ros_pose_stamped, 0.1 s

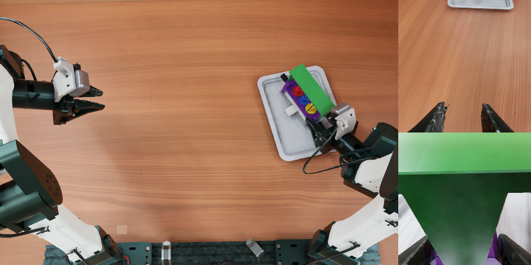R 347 -287 44, 82 46 -34, 49 -87 1, 48. L 330 249 217, 16 -80 -58, -98 -20 0, 27. Camera 17 19 892, 33 1 -95, -2 -100 -2
right_pose: {position: {x: 0.3471, y: -0.2870, z: 0.0443}, orientation: {x: -0.791, y: -0.209, z: -0.556, w: 0.144}}
right_gripper: {position: 0.0480}
left_pose: {position: {x: 0.3296, y: 0.2490, z: 0.2169}, orientation: {x: 0.689, y: -0.564, z: 0.352, w: 0.290}}
left_gripper: {position: 0.0271}

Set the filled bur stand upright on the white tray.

right_pose: {position: {x: 0.3428, y: -0.2850, z: 0.0363}, orientation: {x: -0.795, y: -0.207, z: -0.552, w: 0.144}}
right_gripper: {position: 0.0035}
left_pose: {position: {x: 0.3297, y: 0.2488, z: 0.2168}, orientation: {x: 0.689, y: -0.563, z: 0.353, w: 0.289}}
left_gripper: {position: 0.0269}
